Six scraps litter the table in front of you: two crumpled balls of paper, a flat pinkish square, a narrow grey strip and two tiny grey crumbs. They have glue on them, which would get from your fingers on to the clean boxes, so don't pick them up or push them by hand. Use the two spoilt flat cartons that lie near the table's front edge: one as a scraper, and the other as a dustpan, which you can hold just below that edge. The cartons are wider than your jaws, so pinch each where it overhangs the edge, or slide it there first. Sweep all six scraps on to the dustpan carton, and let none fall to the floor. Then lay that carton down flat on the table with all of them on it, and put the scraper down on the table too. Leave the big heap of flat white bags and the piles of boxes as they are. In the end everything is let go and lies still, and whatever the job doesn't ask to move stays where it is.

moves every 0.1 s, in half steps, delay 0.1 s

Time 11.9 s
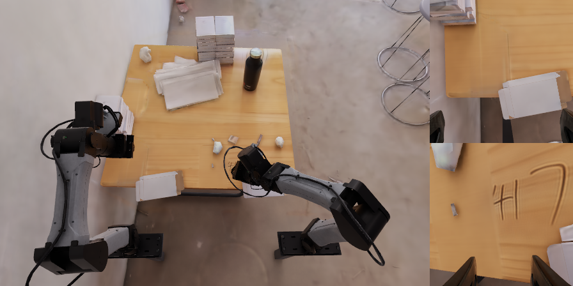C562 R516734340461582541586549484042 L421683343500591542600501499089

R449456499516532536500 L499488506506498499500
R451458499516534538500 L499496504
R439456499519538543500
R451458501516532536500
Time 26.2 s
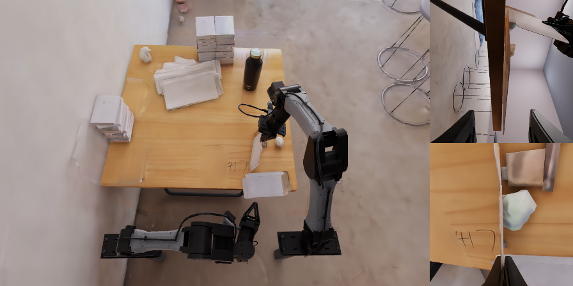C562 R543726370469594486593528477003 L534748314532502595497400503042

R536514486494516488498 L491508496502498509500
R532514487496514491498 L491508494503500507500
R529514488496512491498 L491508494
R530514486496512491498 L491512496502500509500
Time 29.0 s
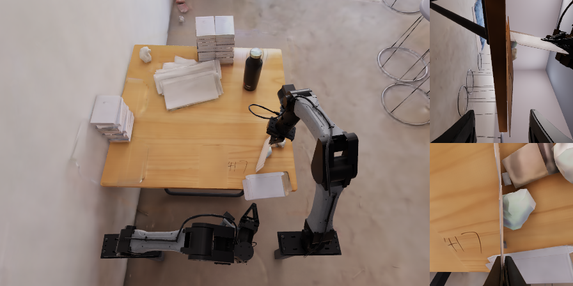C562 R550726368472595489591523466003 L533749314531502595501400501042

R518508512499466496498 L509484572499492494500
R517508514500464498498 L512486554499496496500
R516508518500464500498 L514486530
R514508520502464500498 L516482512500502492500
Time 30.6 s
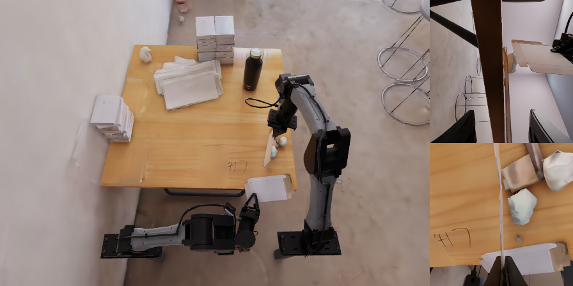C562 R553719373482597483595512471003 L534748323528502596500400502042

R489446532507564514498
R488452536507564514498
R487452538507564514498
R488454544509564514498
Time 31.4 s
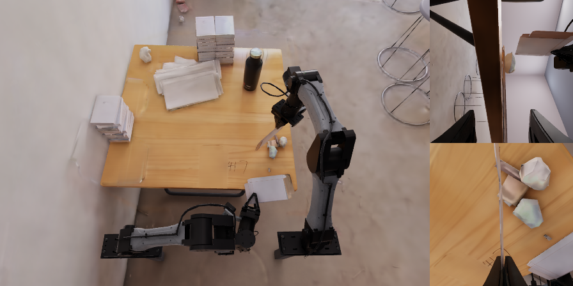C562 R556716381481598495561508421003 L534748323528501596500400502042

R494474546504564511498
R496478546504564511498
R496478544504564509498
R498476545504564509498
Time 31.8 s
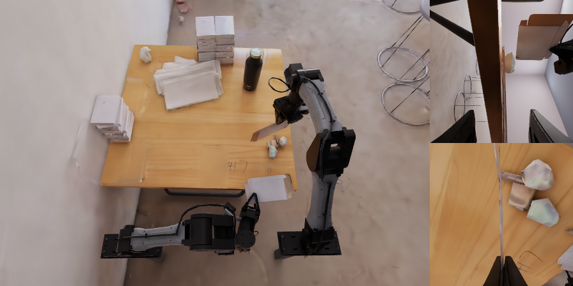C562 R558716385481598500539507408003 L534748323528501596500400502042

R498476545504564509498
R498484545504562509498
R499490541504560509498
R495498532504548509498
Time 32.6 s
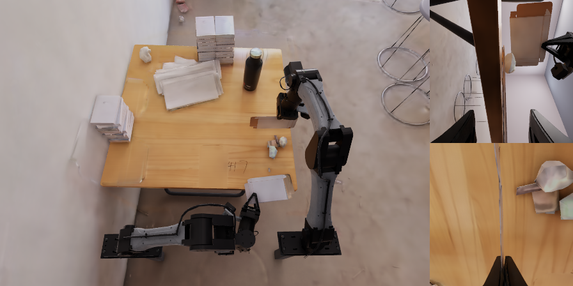C562 R560719392486599507495507400003 L534748323528501596500400502042

R488500508502516511498
R487498505502514511498
R486490509504512511498
R486486507504510511498
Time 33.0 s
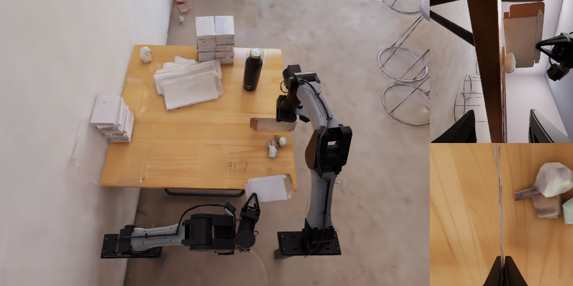C562 R560723392487599506489505401003 L534748323528501596500400502042

R484480509506506512498
R484480509506506512498
R484480509506504512498
R486480509506504512498
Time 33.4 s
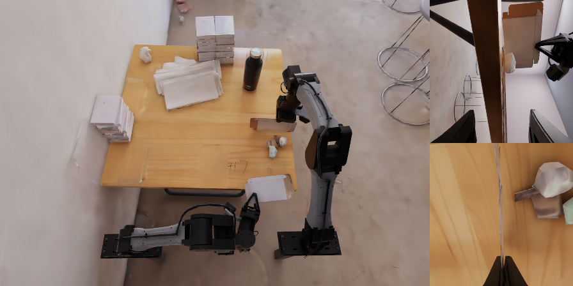C562 R560723393487599507487505401003 L534748323528501596500400502042

R487480505504502509498
R487482505504502509498
R490482506505500507498
R495482505505500505498
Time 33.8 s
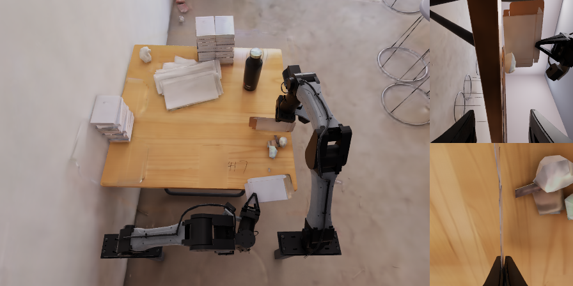C562 R559723393484599507485504401003 L534748323528501596500400502042

R497484505
R501484506
R501486504
R501486504
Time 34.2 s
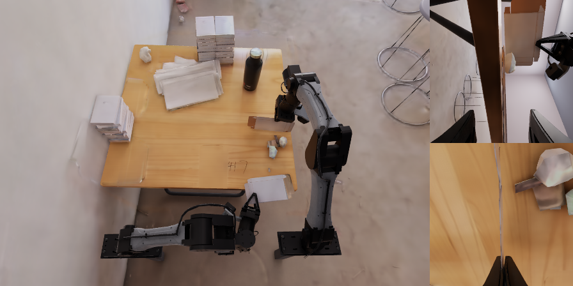C562 R558723393483598507485505401003 L534748323528501596500400502042

R502490502
R503494503
hold
hold
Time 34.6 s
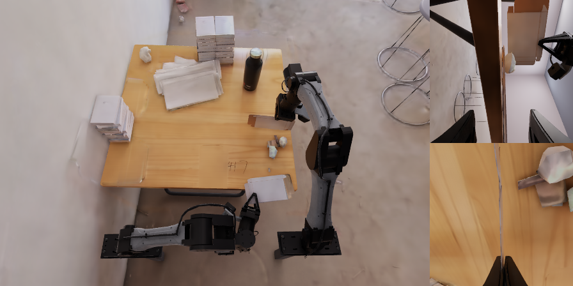C562 R558721393483598509485507401003 L534748323528501596500400502042

hold
R500504498
hold
hold
R498504498
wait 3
R504504499 L501500494
R508506500 L503500488
R512508503 L504500482
R516510504498498500498 L505500479
R516510504 L506500475
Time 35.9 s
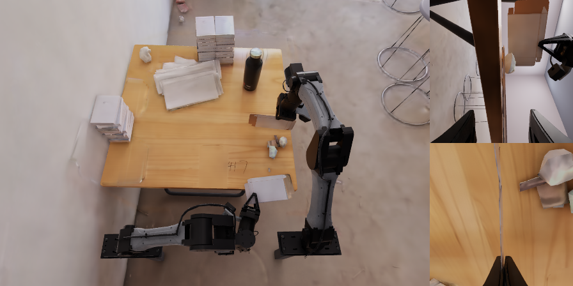C562 R560721394483598510485507401003 L534748323528501596499400502042

R510510502 L506500475
R506510501 L506500481
R502510502 L505500487
R502510502 L505500489
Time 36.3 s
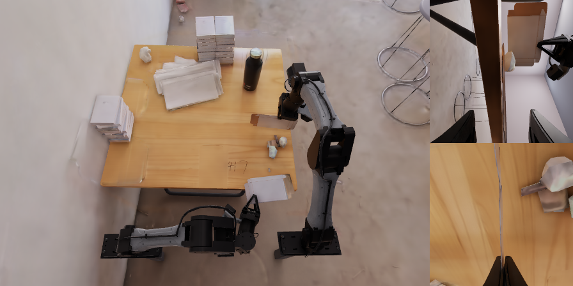C562 R561721394483598510485507401003 L534748321528501596499400502042

R502510502 L505500489
R502510502 L507500489
R502512500 L507500489
R502514498 L506500493
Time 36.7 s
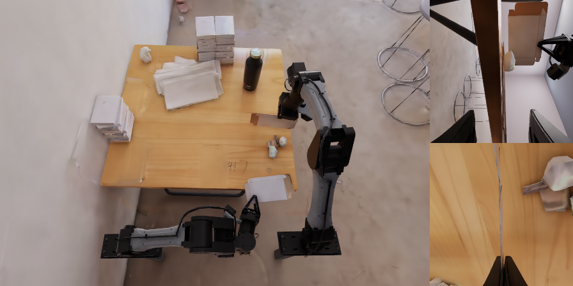C562 R561720394483598511486508401003 L534747320528501596499400502042

R502514498
R500514498
R500510500
hold
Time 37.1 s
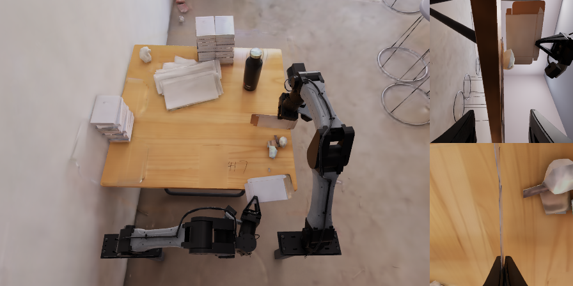C562 R561722394483598509486507401003 L535747320528501596499400502042

hold
hold
hold
L498502500500500500460
L498502500500500500460
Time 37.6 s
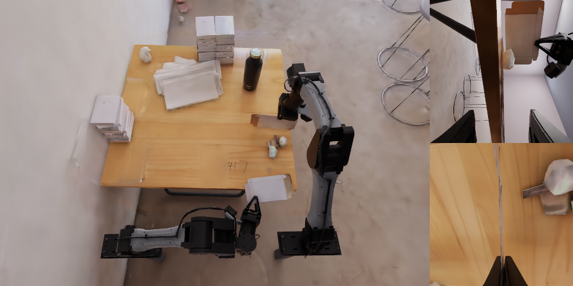C562 R561722394483598509486507401003 L535747320528501596499400502018

L498502500500500500483
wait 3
R500508500
R500518500
R500526498 L499494494
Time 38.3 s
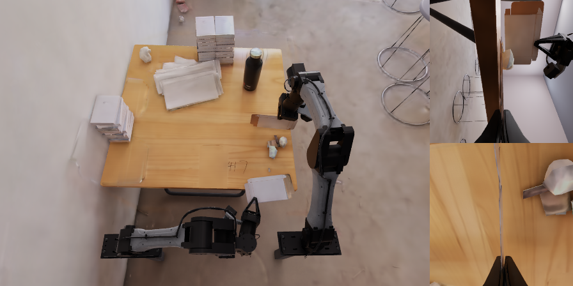C562 R561722395483598509486507401003 L535747320528501596498400502003

R499532494 L499484487
R498526481 L502482472500504502498
R498518473 L505478460500508500498
R495510450 L510482445500512498498
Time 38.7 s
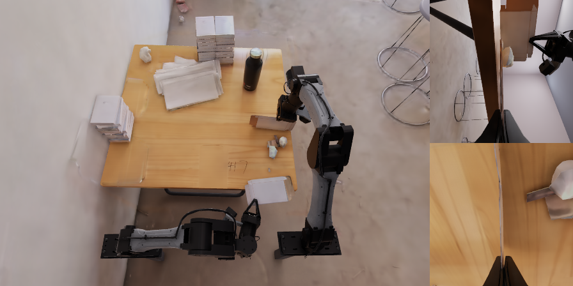C562 R561725395481598511486508401003 L535746316530502595500400502003

R493510431 L512486439500512498498
R491510414495500497498 L510488439500512498498
R488510405493500496498 L508490444500512498498
R484510400493500496498 L504496466500506498498
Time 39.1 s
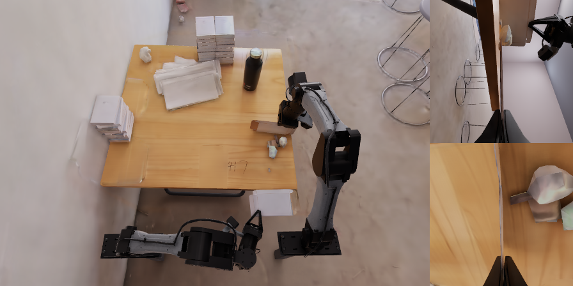C562 R561725388481597513486510401003 L538746306538501593500400502003

R483510402493500496498 L500500482500504500498
R485510402493500496498 L498508498
R487510403495500497498 L497514503
R490510428495500497498 L497514503
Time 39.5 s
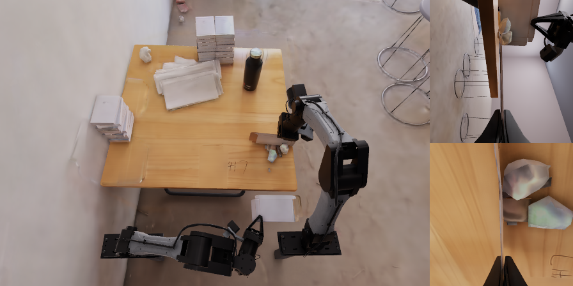C562 R559725374481598511488509401003 L538746302541501591499400502003

R490510434495500497498 L497518505
R492510437 L497524505
R491510430495498497498 L497526505
R493510447495500497498 L499522506
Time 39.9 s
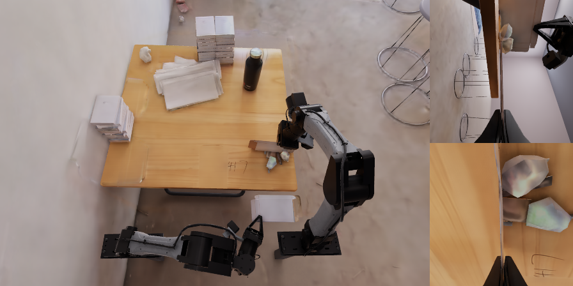C562 R558725365481598511489509401003 L538747302541501591499400502003

R496510454 L501516506
R496510456 L501512504
R496510454495500497498 L501512504
R496510456 L501514506
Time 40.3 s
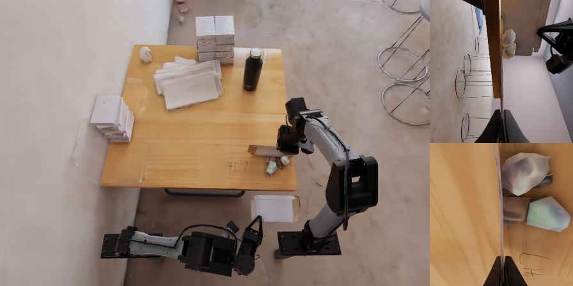C562 R557725361481598511489509401003 L538747302541501591499400502003

R497510458 L501512506
R497510458 L499510504
R497510458 L500506502
R497510460497500497498
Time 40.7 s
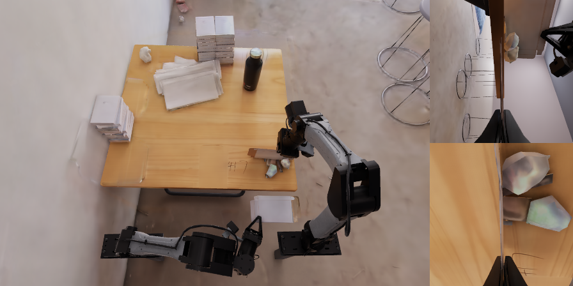C562 R557725358481598511490509401003 L538749302541501591499400502003

R497510467
R500510473
R499510477495500497498
R499510477
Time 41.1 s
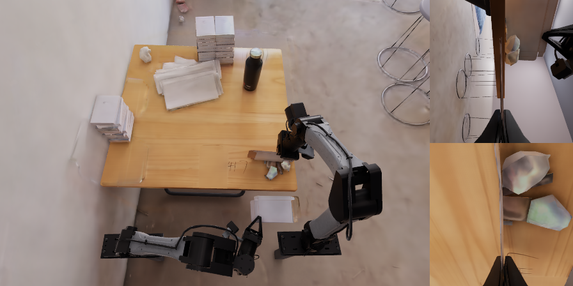C562 R557725356481598511490509401003 L538749302541501591499400502003

R500508482
R502508484
R502508490
R502508492
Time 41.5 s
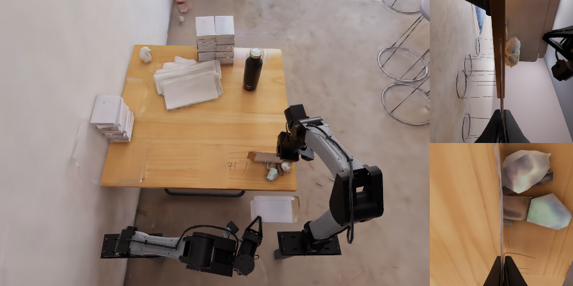C562 R556725355481598511490509401003 L538749302541501591499400502003

R502508492
R502508492
R503508495
R503508495
R503508495
R503508495
R503508495
R503508495
R503508495
R503508495
R503508495 L502500511
R503508495 L504500519
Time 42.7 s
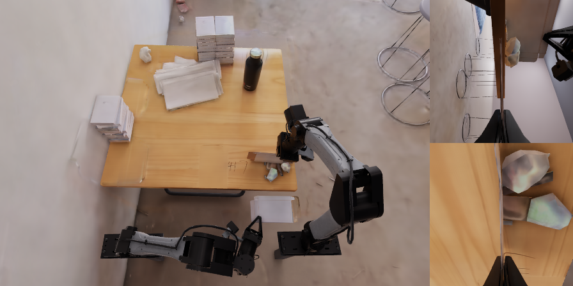C562 R556725355481598511489509401003 L538749303541501591499400502003

R503508495 L506500526
R503508495 L509500525
R503508495 L512500521
R503508495 L512500521
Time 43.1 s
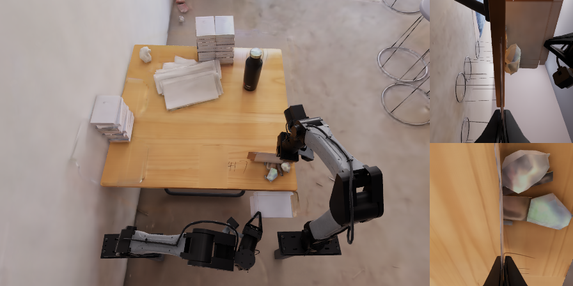C562 R556725355481598511489509401003 L538749307540501592499400502003

R501508476 L508500518
R499508457496496499498 L503500513
R497508442 L500502510
R495508439 L498502510
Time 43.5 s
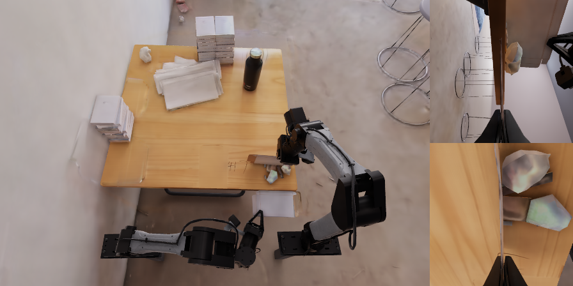C562 R556725351482598512491510401003 L540749308542501591498400502003

R496508438496498499498 L498502510
R496508436494498501498 L498502508
R496508436494498501498 L498502508
R496508438494498501498 L498502508
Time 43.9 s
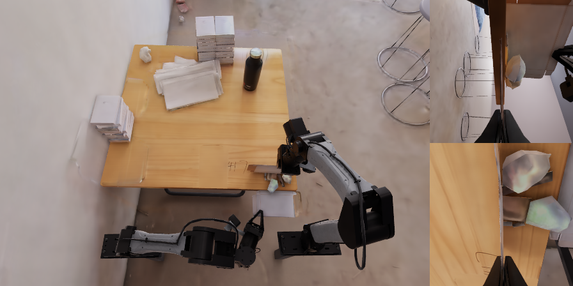C562 R555725340482598512494511401003 L540749308542501591498400502003

R497508440494500501498 L498500508
R496508444493500503498 L498500508
R497508450493502503498 L498500508
R496506454493502503498 L496500507
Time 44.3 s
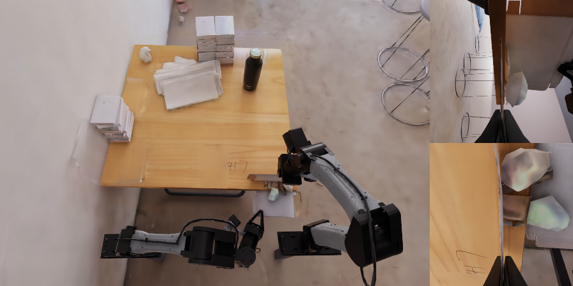C562 R555725333483598512496512401003 L540749308542501591499400502003

R497504458491504502498 L497500505
R496504462491504502498 L497500505
R495502466493504503498 L497500505
R495502466493504503498 L497500505
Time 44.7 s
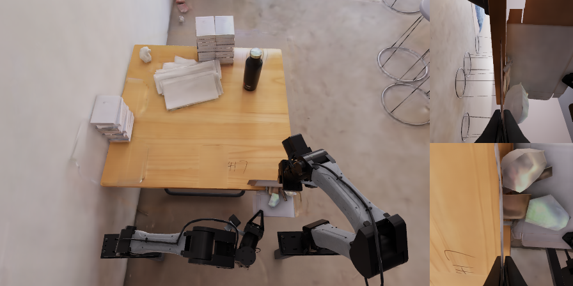C562 R555725327483598512496512401003 L540749308542501591499400502003

R497502475493502505498 L497500505
R497502485493502505498 L497500505
R498486502495502505498 L497500505
R499470514 L497500505
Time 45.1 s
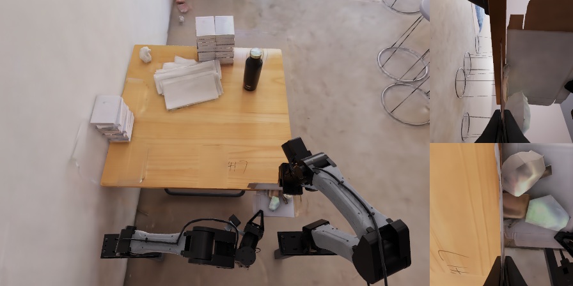C562 R555725325483598511496510401003 L540749308542501591499400502003

R492454545507496506498 L497500505
R480436590524490510498 L497500505
R480438588528488510498 L497500505
R467448591534486512498 L497500505
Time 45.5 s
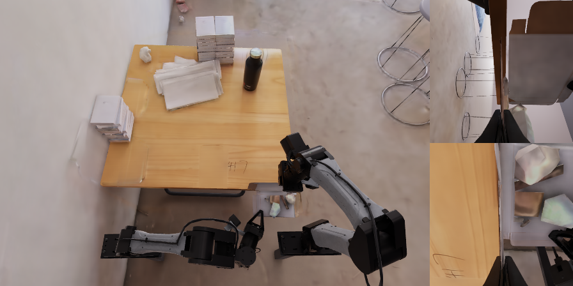C562 R555724327485599505498505400003 L540749308542501591499400502003

R453458598542484514498 L497500505
R453460592540484513498 L497500505
R446464586538484513498 L497500505
R437468590540482515498 L497500505
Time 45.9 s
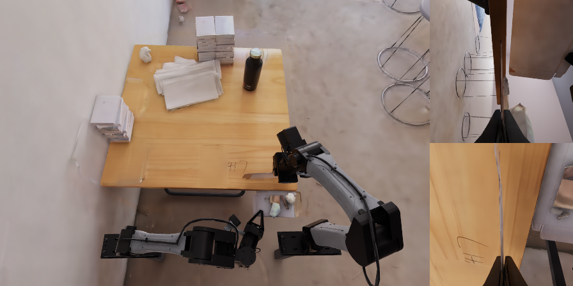C562 R549724338480596518506520402003 L540749308542501591499400502003

R436470586540482515498 L497500505
R435476580538482513498 L497500505
R433482577538482513498 L497500505
R439488570534482512498 L497500505
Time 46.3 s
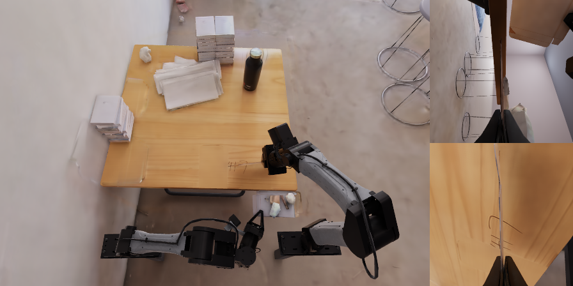C562 R540724348473591532512536408003 L540749308542501591499400502003

R442490569533482509498 L497500505
R439486572535480510498 L497500505
R439484570535482510498 L497498505
R440486568535480510498 L497498505
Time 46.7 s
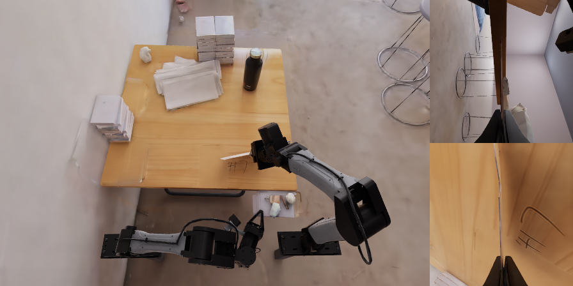C562 R529727359465583544519552417003 L540749308542501591499400502003

R437488572535480510498 L497500505
R440488566533480509498 L497500505
R438488566533480509498 L497498505
R433488569534478512498 L497500505
